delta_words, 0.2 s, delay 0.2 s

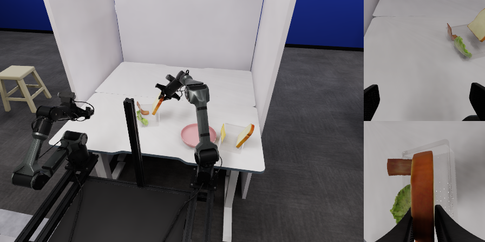R -120 746 1249, -58 75 32, 80 59 5, 20. L -478 643 956, 17 52 84, 98 -2 -19, 100. Camera 912, 0 59 81, 100 0 0

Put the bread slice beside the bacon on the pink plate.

R right 2 up 12 near 2 tipaway 0 close 2
